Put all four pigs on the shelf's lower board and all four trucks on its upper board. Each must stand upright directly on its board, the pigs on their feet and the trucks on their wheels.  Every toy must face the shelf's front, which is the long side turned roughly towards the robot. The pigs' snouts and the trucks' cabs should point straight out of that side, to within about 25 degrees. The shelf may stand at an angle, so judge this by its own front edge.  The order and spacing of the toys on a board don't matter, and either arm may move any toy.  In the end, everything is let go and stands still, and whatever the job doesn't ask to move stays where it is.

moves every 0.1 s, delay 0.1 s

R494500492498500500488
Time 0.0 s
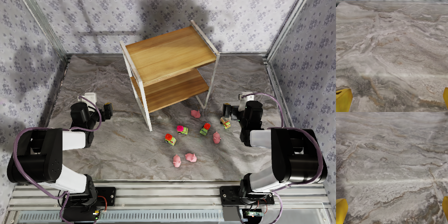C560 R581697372505547588600495497093 L421695372499545589600497503093

R489500483496500501488
R479498464494501502482
R468495449493501502487
R462496436493502502481
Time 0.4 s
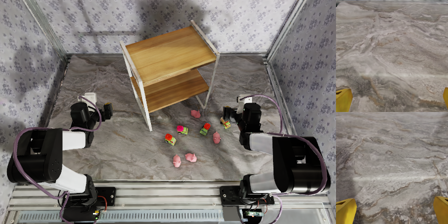C560 R577696366503550587600496499073 L421695372499545589600497503093

R463501430492505502487
R472509427490507501494
R482512428489509500500
R496515434489511498500
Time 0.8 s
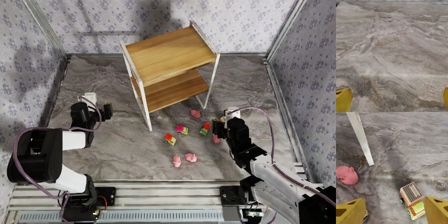C560 R558690347493550586600501507057 L421695372499545589600497503093

R504515439489512496500
R512513452491513495500
R515504464495513495500
R518495482500513497500
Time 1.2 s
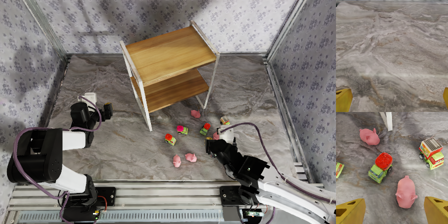C560 R551694328492559581600502508057 L421695372499545589600497503093

R517492493502511498500
R516492500503509498500
R511491501503506498500
R507490502503504499500
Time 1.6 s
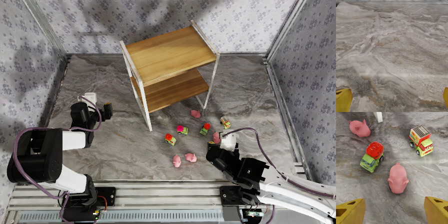C560 R554695324499560580600501501057 L421695372499545589600497503093

R506490502503503499500
R504491502503502499500
R503495501
R502497501
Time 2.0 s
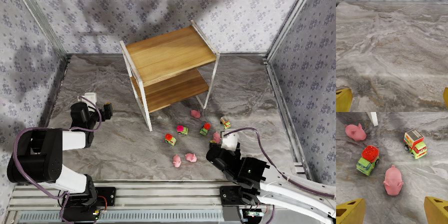C560 R555693325502559581600499498057 L421695372499545589600497503093

hold
hold
hold
hold
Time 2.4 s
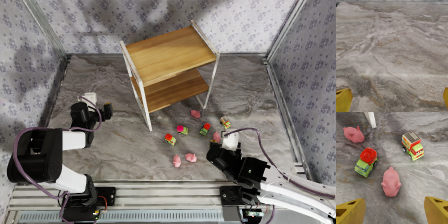C560 R556693325503558581600499498057 L421695372499545589600497503093

hold
R498507505
R498513510
R496518514500500501500
R496525515
R493527513
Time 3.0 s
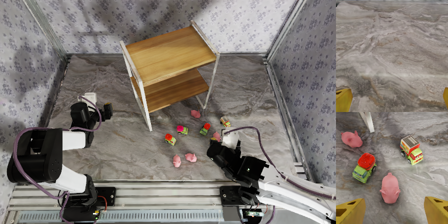C560 R556695328506558582600497495057 L421695372499545589600497503093

R492523512499497503500
R490519511500497504500
R491518511501497504500
R493517509500497504500
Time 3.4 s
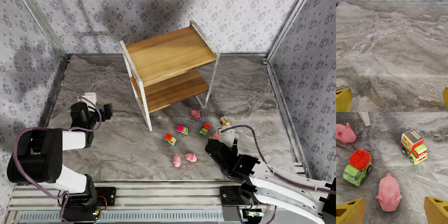C560 R556700331507558581600496495057 L421695372499545589600497503093

R495516508500497504500
R495514507500497505500
R495514506501497504500
R496514505500497504500
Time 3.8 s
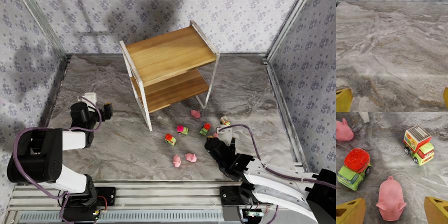C560 R555703334507558581600496495057 L421695372499545589600497503093

R496514504500497503500
R497512504500498504500
R497512503500497504500
R498512503500498504500
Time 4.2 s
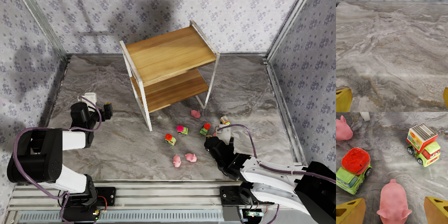C560 R555705336506558581600496495057 L421695372499545589600497503093

R498512502500497503500
R498511501499497503500
R499509499499497503500
R499507498499498503500
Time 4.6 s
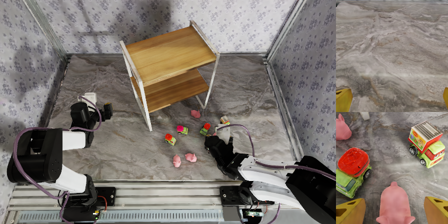C560 R555707337506558581600497495057 L421695372499545589600497503093

R499508497499498502500
R500508497499498502500
R500508497499498502500
R500507497
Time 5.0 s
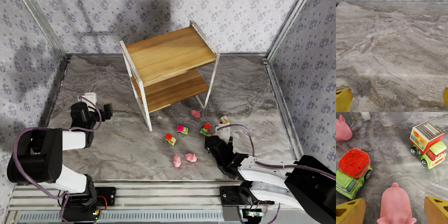C560 R555708337505558581600498496057 L421695372499545589600497503093

R499504499
hold
hold
hold
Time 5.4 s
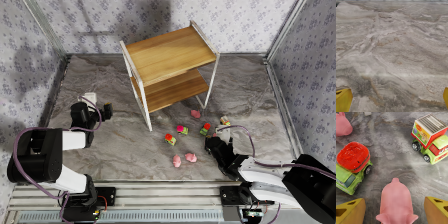C560 R554709337503559581600499497057 L421695372499545589600497503093

hold
hold
R501501499499500499495
R501501499499500499495
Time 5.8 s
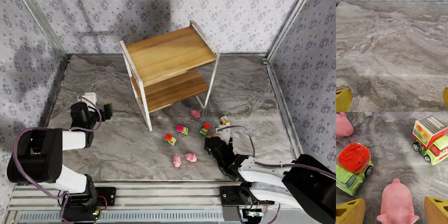C560 R554709337503558581600499497056 L421695372499545589600497503093

R501500499500500499493
R501500499499500499493
R501500499499500499493
R501500499499500500493
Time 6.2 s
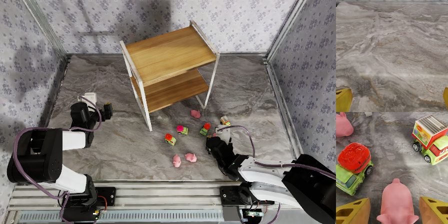C560 R554709337503558581600499497046 L421695372499545589600497503093

R501500499500500500493
R500500500500500500493
R500500500500500500493
R500500500500500500493
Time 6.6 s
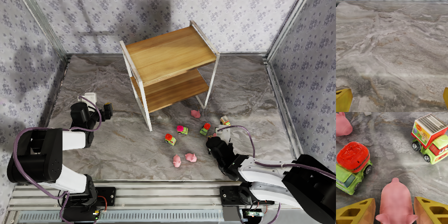C560 R555709337503559581600499497036 L421695372499545589600497503093

R500500500500500500493
R500500500500500500493
R500500500500500500493
R500500500500500500493
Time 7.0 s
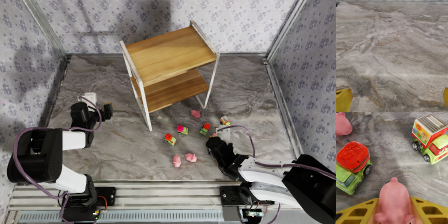C560 R555709337503559581600499497025 L421695372499545589600497503093

R500500500500500500493
R500500500500500500493
R500500500500500500493
R500500500500500500495
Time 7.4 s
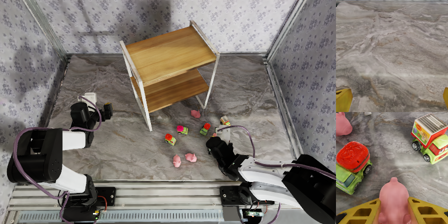C560 R555709337503559581600499497021 L421695372499545589600497503093

R500499500500500500495
R500495499500500500506
R500489499
R499478499
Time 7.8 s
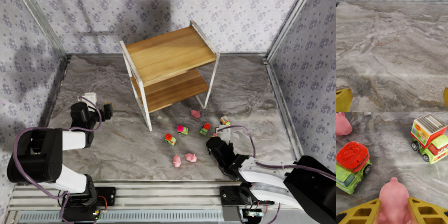C560 R555708336503559581600499497021 L421695372499545589600497503093

R498468499
R494457500502496499500
R493454499503494498500
R483453502504489496500
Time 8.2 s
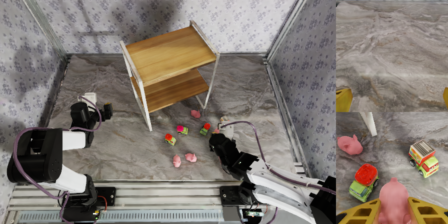C560 R554697337500555584600503498021 L421695372499545589600497503093

R471452508506484496500
R455449516508481497500
R446447522510479499500
R440446524511478501500
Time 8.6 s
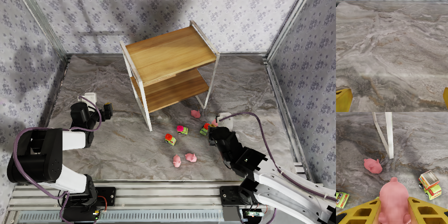C560 R546681341490549587599499513021 L421695372499545589600497503093

R437445526513478504500
R441447523513480506500
R445446521514481508500
R454453516513484508500
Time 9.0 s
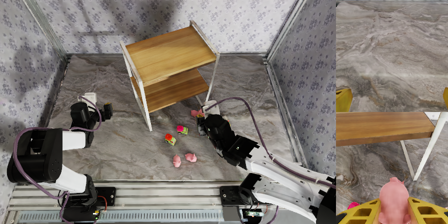C560 R534672347477546586596496528021 L421695372499545589600497503093

R461460513511487508500
R471468509509491508500
R477473507507493507500
R482476505507495507500
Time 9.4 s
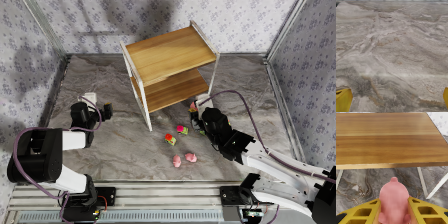C560 R526667349468541585593496537021 L421695372499545589600497503093

R484477505506496507500
R485478506506497507500
R486478506506497507500
R488480505505498506500
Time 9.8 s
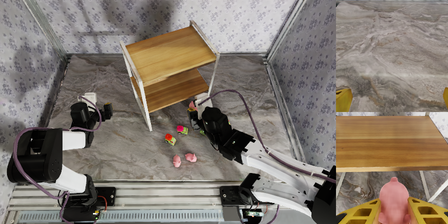C560 R525665350466539585592497538021 L421695372499545589600497503093

R491485503504498504500
R494492501502499503500
R497498500
hold
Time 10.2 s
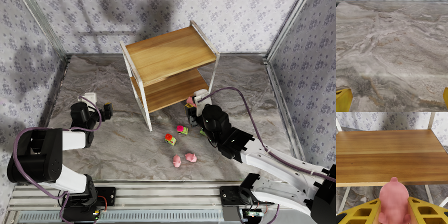C560 R522661351463534586592499540021 L421695372499545589600497503093

R500502499
R500502499
R501502499
R501502500
R501502500
R501502500
R501502500
R501502500
R501502500
R501502500
R501502500
R501502500
R501502500
R501502500
R497502509
R494503518
R488502531
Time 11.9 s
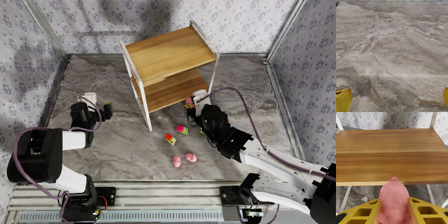C560 R521663351463536586591499540021 L421695372499545589600497503093

R484495539503499502500
R483489540505499503500
R484487535506498503500
R486486530506498502500
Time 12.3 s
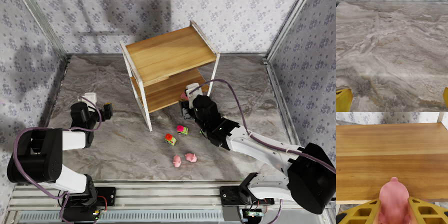C560 R517667362464539585592499540021 L421695372499545589600497503093

R488487527505498502500
R491488523505499501500
R495490516504499501500
R496492513504499501500
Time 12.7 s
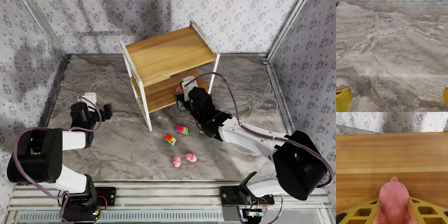C560 R513666369462538585591500540021 L421695372499545589600497503093

R497494512504499501500
R497495514504500500500
R497496514504500500500
R498493512504500500500
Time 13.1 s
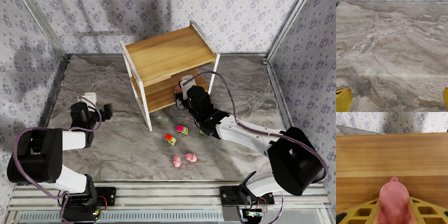C560 R512667371462537585591500541021 L421695372499545589600497503093

R500495510504500500500
R501497508504500500500
R501498508503500500500
R501498506
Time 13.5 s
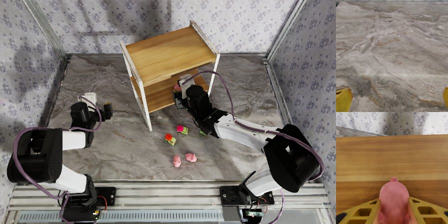C560 R511668372462536585591501541021 L421695372499545589600497503093

R502498506
R502498505
R502497505
R502498505
R502498504
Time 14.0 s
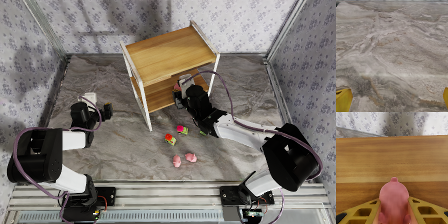C560 R511668373462536585591500541021 L421695372499545589600497503093

R501498503
R500498501
hold
hold
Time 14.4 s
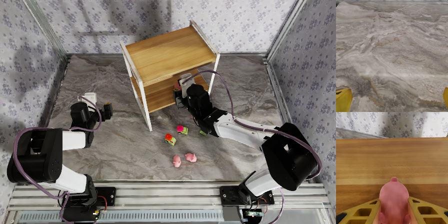C560 R512667374462535586591499541021 L421695372499545589600497503093

R500499500501500500527
R500499500500500500527
R500499500500500500515
hold
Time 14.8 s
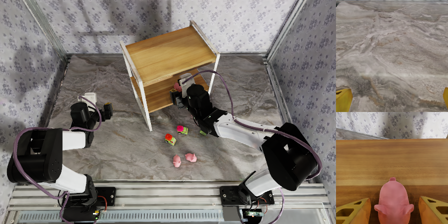C560 R511667374462534586591499541046 L421695372499545589600497503093

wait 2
R504499490
R509498481
R517496463
R526495447
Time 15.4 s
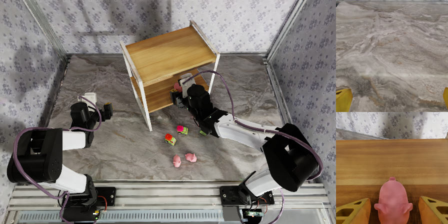C560 R513666371462533586591499541047 L421695372499545589600497503093

R527498443497499499505
R526504447494499497505
R532519460490499494505
R537533467486499492500
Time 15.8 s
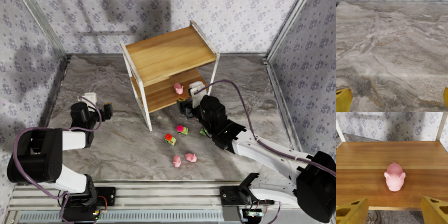C560 R519659358458529586590500544052 L421695372499545589600497503093

R552549473484498490500
R564558476484497490500
R571564476484496491500
R566564475485493492500
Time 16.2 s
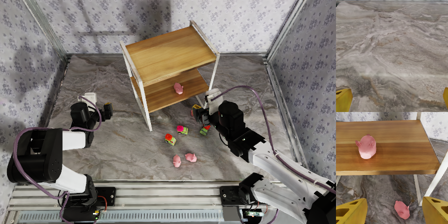C560 R537667353463539584591500541053 L421695372499545589600497503093

R559561475485490493500
R552559474486487494500
R540552474487485496500
R530548475488484497500
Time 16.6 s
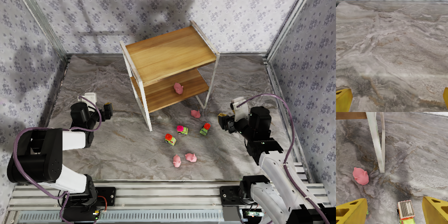C560 R564681351470550581593497536053 L421695372499545589600497503093

R515541476489484499500
R507534477491486500500
R496522480494488502500
R491516483495491503500
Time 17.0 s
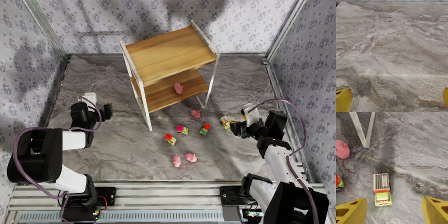C560 R575690349466557575590496544053 L421695372499545589600497503093

R488513485495493503500
R489513485494495504500
R490513486493496504500
R490514486493497504500
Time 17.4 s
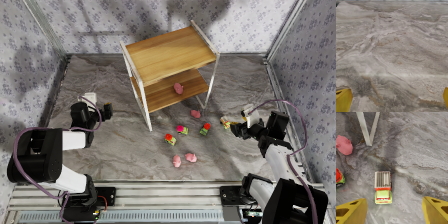C560 R574690348463556574588495547053 L421695372499545589600497503093

R492513487494498504500
R494511490495499503500
R496507493497499502500
R498502497
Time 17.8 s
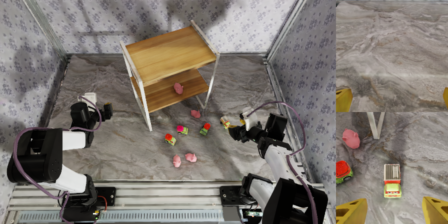C560 R572693345460559570587500549053 L421695372499545589600497503093

hold
hold
hold
hold
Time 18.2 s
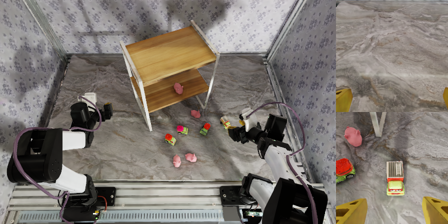C560 R572694345459559570587501550053 L421695372499545589600497503093

hold
hold
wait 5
R499507505
R497514510
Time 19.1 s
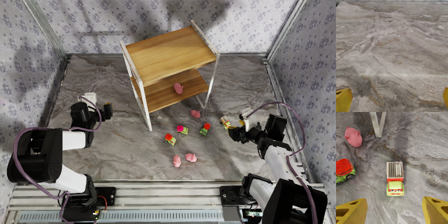C560 R572694345459559570587501550053 L421695372499545589600497503093

R496520515
R496520520
R498515522503502498500
R501512523505503497500
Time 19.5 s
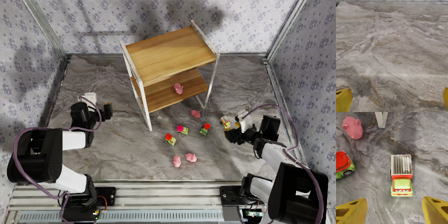C560 R569703346456561566585505552053 L421695372499545589600497503093

R502505519505503497500
R502505517505503498500
R502504516504503498500
R502506514503503498500
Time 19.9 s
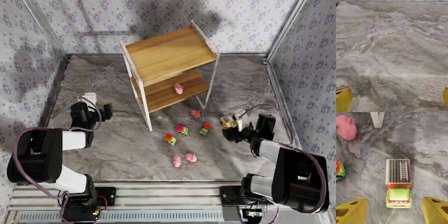C560 R568705349457560568586503552053 L421695372499545589600497503093

R501506512502503498500
R501505512502503498500
R501506511502503498500
R501507511502503498500
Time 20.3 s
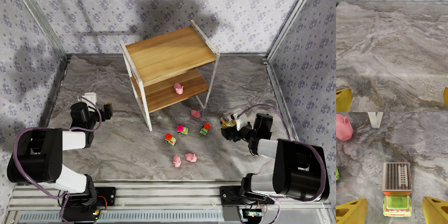C560 R568707351457559568585503552053 L421695372499545589600497503093

R501507511502503498500
R502506510501503499500
R502503509502503499500
R503501507502503499500
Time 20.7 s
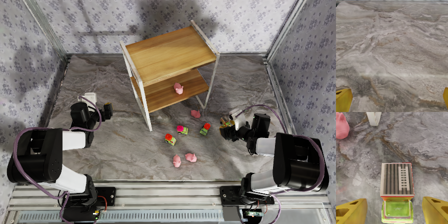C560 R567709352457559568586502552053 L421695372499545589600497503093

R503501507502503498500
R503502505
R502502505
R502502504
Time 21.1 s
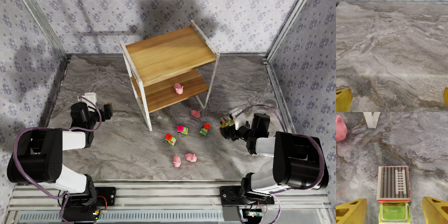C560 R567709353458559569586501551053 L421695372499545589600497503093

R502501503
R502501501
hold
hold
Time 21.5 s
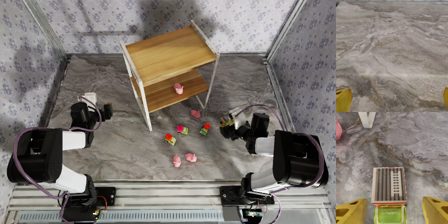C560 R568709354460559570587500549053 L421695372499545589600497503093

hold
hold
R499501499499499501495
R499501499499499501495
R499500500499499501493
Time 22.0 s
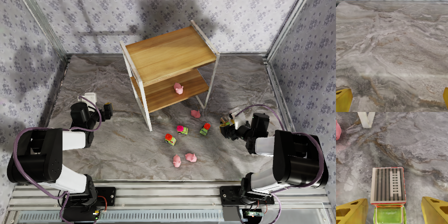C560 R568709354460559570587500549049 L421695372499545589600497503093

R499499500500499500493
R499499500500499500493
R499499500500499500493
R499499500500499501493
